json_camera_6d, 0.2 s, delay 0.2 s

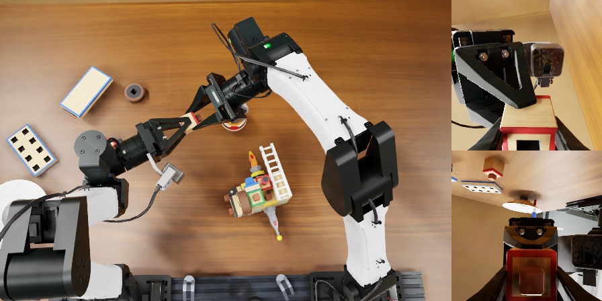R -63 -63 776, -80 49 35, 48 87 -13, 31. L -83 -52 780, 87 -46 16, -8 20 98, 31. Camera 903, 0 -31 -95
{"right": {"position": [-0.063, -0.063, 0.776], "rotation": [0.369, -0.059, 0.927, 0.478, 0.868, -0.135], "gripper": 0.031}, "left": {"position": [-0.083, -0.052, 0.780], "rotation": [0.480, 0.866, -0.139, -0.076, 0.198, 0.977], "gripper": 0.031}}

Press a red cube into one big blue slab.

{"right": {"position": [-0.063, -0.063, 0.777], "rotation": [0.370, -0.059, 0.927, 0.478, 0.868, -0.136], "gripper": 0.053}, "left": {"position": [-0.083, -0.052, 0.780], "rotation": [0.480, 0.866, -0.139, -0.076, 0.199, 0.977], "gripper": 0.020}}
